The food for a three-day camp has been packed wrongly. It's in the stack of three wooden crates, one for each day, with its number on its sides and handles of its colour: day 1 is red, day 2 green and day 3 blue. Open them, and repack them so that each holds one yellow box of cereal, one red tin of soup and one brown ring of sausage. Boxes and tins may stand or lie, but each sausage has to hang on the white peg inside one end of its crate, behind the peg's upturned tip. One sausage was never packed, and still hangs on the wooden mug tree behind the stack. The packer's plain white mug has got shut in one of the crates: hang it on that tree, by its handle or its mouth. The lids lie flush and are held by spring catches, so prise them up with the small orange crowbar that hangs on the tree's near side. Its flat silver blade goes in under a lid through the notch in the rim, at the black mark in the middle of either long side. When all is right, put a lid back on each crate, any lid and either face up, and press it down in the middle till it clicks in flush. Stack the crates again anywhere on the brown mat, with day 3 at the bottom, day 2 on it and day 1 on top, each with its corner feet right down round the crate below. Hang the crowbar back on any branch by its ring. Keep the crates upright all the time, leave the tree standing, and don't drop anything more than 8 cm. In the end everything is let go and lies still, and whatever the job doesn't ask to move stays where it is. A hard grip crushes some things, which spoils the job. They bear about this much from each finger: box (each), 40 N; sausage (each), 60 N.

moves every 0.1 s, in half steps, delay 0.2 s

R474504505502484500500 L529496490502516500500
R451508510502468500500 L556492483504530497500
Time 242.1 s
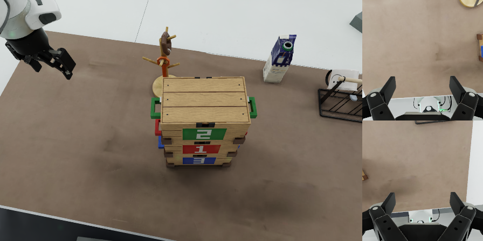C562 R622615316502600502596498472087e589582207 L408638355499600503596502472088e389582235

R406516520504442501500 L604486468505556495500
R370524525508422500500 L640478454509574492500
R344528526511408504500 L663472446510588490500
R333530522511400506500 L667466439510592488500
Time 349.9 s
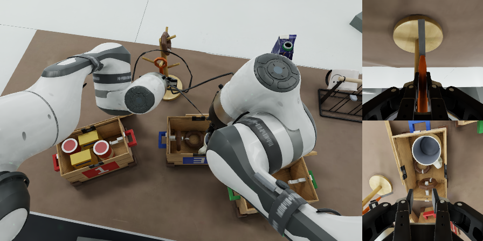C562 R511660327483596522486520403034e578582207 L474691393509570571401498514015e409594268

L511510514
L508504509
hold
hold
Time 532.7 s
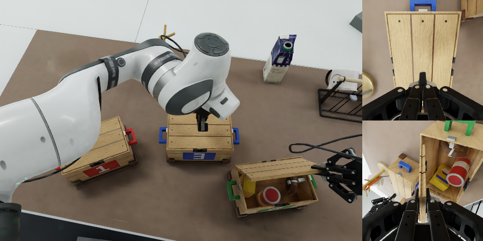C562 R578664297443573538508551414011e549592175 L507680338500600500498500400000e412594266

hold
hold
hold
R500496502
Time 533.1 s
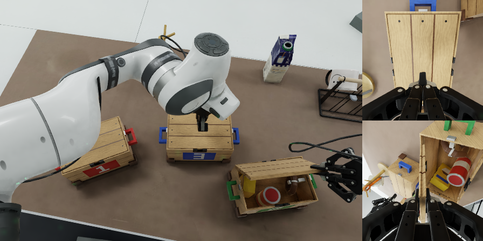C562 R578664297443573538507550414011e550592175 L507680338500600500498500400000e412594266

R500496502
R500504502
R500510500
R498518500
R498524500
R498526498
R500524498
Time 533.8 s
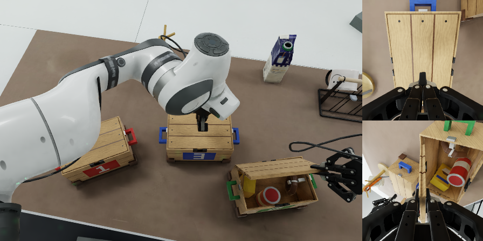C562 R578665297442573538507550414011e550591175 L507680338500600500498500400000e412594266

R504518497
R506514499
R510512498
R512510500
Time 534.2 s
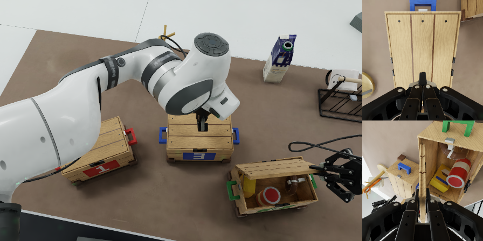C562 R578666297442572538506549413011e551591176 L507680338500600500498500400000e412594266

R516510499
R518508499
R520508498
R520506498
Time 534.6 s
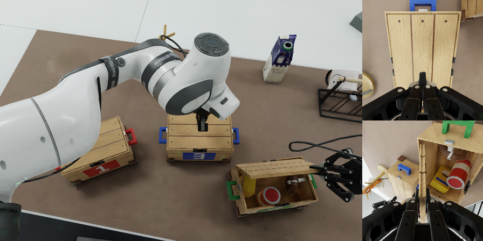C562 R579667298442573538505549413011e552590176 L507680338500600500498500400000e412594266

R520506498
R518506499
R516510501501496496490
R515512503501496496490
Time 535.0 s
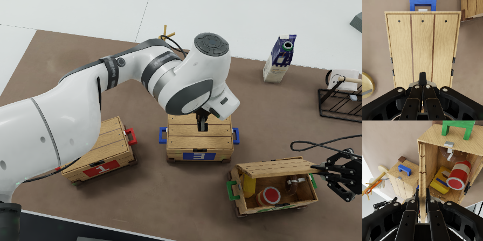C562 R579667298442572538505549413011e553590177 L507680338500600500498500400000e412594266

R511512504501496496490
R509514504501494496490
R507512503501494496490
R507510503503494495490
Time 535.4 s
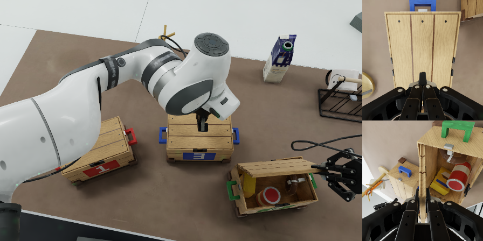C562 R580668298442572538504549413011e553590177 L507680338500600500498500400000e412594266

R505508503503494495490
R505506503503494495490
R504506501501494496490
R504506501501496496490
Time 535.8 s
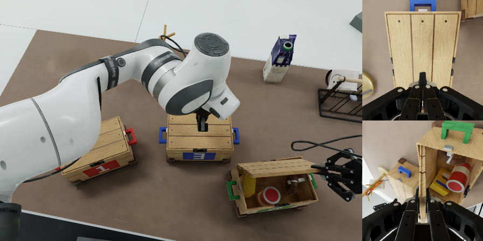C562 R580669298442572538504549413011e554589178 L507680338500600500498500400000e412594266

R505504503
R507504503
R506502501
R504502499
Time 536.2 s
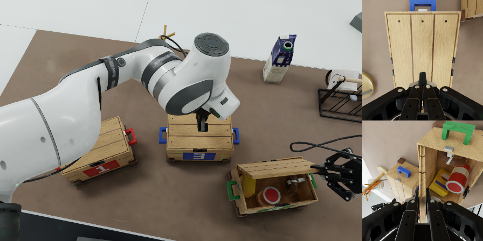C562 R580669299443573538506550414011e553589178 L507680338500600500498500400000e412594266

R504502499
R504502499
R504502499
R504502499
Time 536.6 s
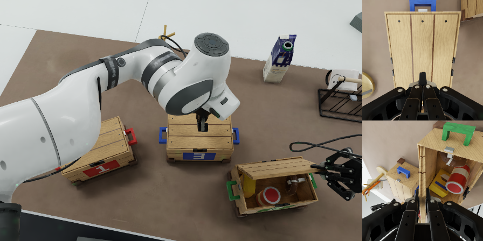C562 R580669299443573537507550414011e553589179 L507680338500600500498500400000e412594266

R504502499
R504502499
R504502499
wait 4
R491504506500500500529
R482506512500500500529
R482506512500500500529
R481502508500498500516
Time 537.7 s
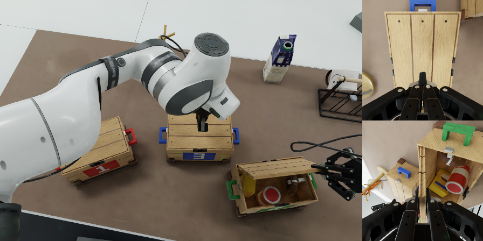C562 R581669299443573538507550414017e553589179 L507680338500600500498500400000e412594266

R485502495
R487504486
R492518469
R495530454
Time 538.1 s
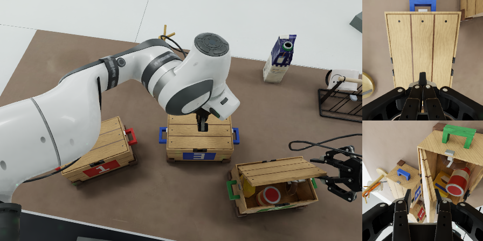C562 R581671300443573538507549413040e553589180 L507680338500600500498500400000e412594266

R497542444
R497546442
R496548446
R492548451
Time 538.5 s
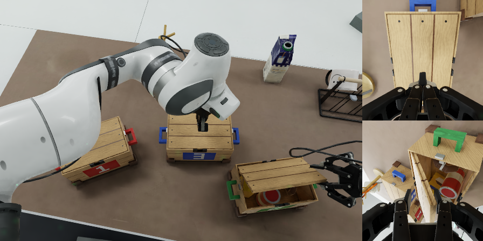C562 R582676296443573537507549413040e553589180 L507680338500600500498500400000e412594266

R492542461
R490536469
R489514474
R487498474
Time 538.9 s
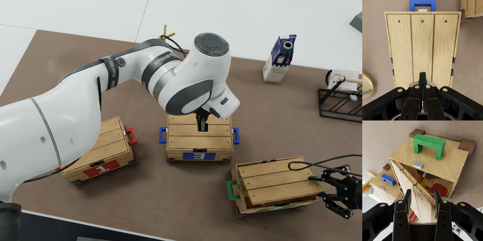C562 R584684290442574536507548413040e553589180 L507680338500600500498500400000e412594266

R487482474
R486472470
R486464460
R486458450
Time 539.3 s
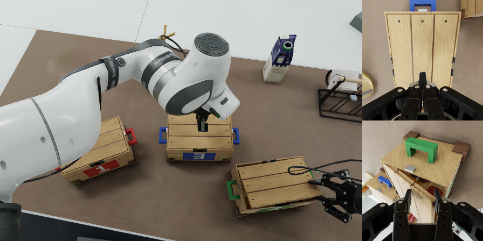C562 R584686289443573536507548413040e553589179 L507680338500600500498500400000e412594266

R485466452
R484476458
R483486467
R482492471
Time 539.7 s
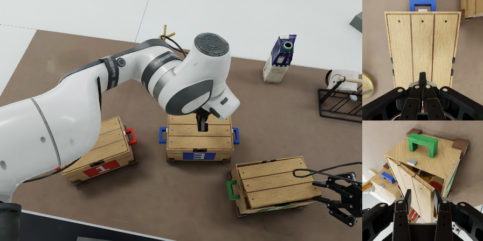C562 R585682286442572538506551414040e550591176 L507680338500600500498500400000e412594266

R482492473
R485492476
R489494484
R492494491
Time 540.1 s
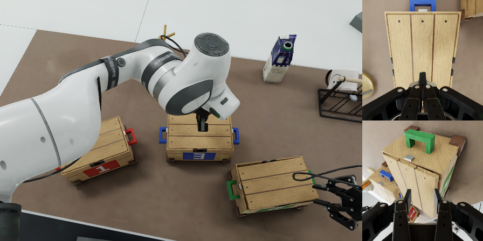C562 R584682284442572538507550414040e548593174 L507680338500600500498500400000e412594266

R493498497
R496500501
hold
R501502504
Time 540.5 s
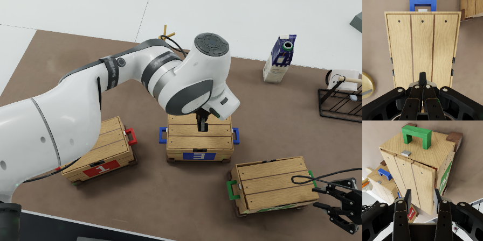C562 R582681282443573538507550414040e546595171 L507680338500600500498500400000e412594266

R503502504
R503502504
R503502504
R503502504
R503502504
R503502504
R503502504
R489500498491502487460
R476498490481506475460
